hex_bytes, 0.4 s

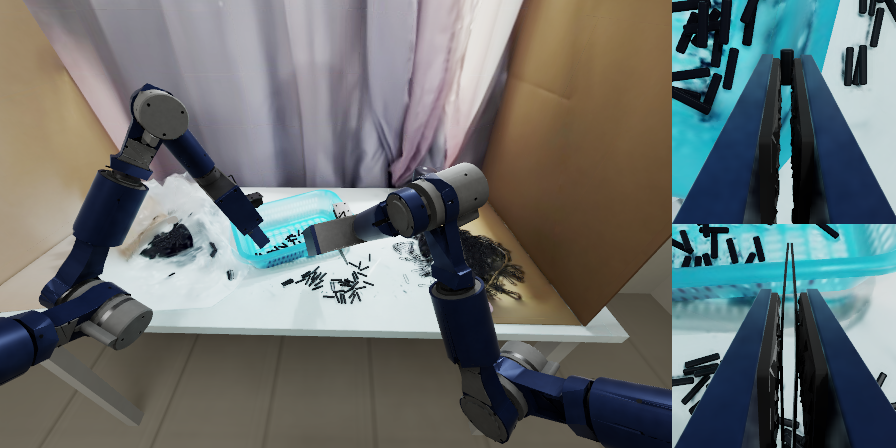R -2 400 439, -24 71 66, 94 0 35, 5. L -161 420 452, 32 94 11, 61 -11 -79, 3. Base. Head 0 40. Camera 522, 0 64 77, 100 0 0

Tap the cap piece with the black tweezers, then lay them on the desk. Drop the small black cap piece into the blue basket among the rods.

8A178D8AA8DA80873EFFF86B76D8167BE8BC820FFF800800800800800
